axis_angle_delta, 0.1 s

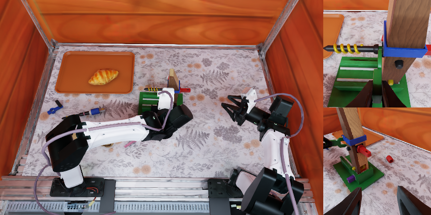R 288 -266 212, 64 73 -24, 75 -66 -2, 42. L 300 -29 179, 87 -5 -50, -4 -100 3, 8. Camera -146 5 957, 48 -2 -88, 0 -100 3

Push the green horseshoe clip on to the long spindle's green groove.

right gripper: 4.1
left position: 0.2 -0.2 -0.4; rotation: 0.35 0.79 -0.51 0.6; gripper: 0.0
